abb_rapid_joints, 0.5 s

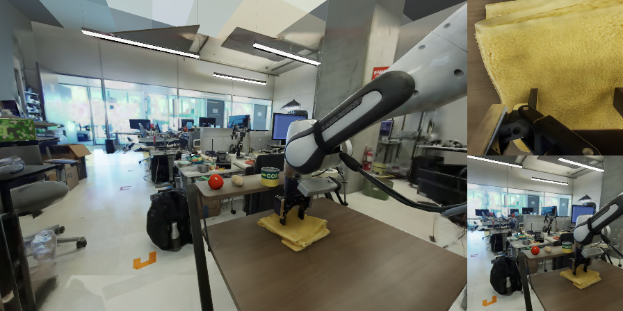R joints 9 72 -5 -60 3 134 4, 759 68 17, 3 -3 -100, -1 100 -3, 80. Camera 364 476 340, 90 -40 -18, -40 -92 3
MoveAbsJ [8.7,72.3,-5.5,-60.0,3.3,134.3,4.3], vmax, fine, tool0;
g_MoveTo 80.2;

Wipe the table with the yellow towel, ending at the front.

MoveAbsJ [-3.9,71.5,-4.4,-61.9,4.4,134.1,-8.2], vmax, fine, tool0;
g_MoveTo 80.4;
